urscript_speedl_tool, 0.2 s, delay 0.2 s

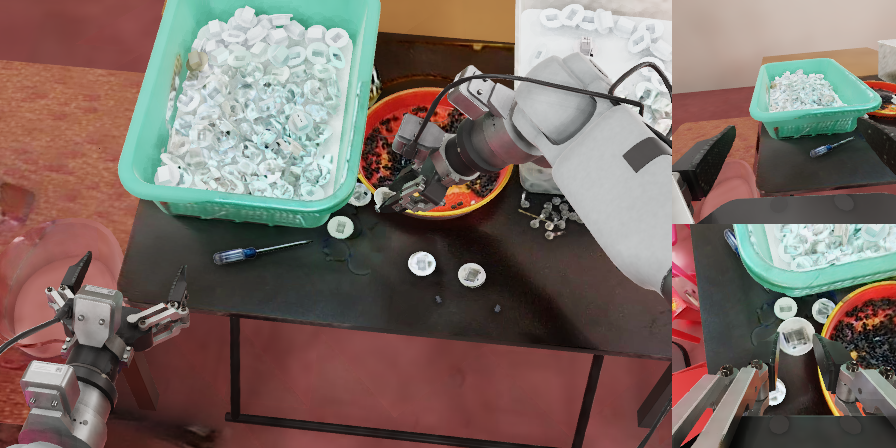R 67 1019 681, -52 84 17, 34 2 94, 32. L -216 925 539, 15 25 96, 99 0 -16, 100. Camera 1095, 0 85 53, 100 0 0

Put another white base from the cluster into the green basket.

speedl(in_tool([0.234, -0.028, 0.111, -0.30, 0.34, 0.72]), a=5) # right
rq_move(255) # right
speedl(in_tool([0.000, 0.000, 0.000, 0.00, 0.00, 0.00]), a=5) # left
rq_move(0) # left
